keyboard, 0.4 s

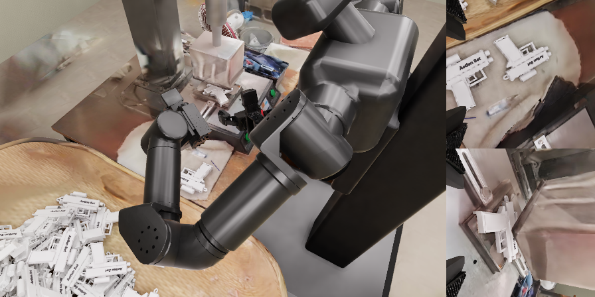R 34 829 809, -37 38 85, 91 -1 41, 82. L -135 774 564, -25 91 34, 81 1 58, 82. Camera 975, 0 81 59, 100 0 0

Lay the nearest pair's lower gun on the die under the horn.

esc
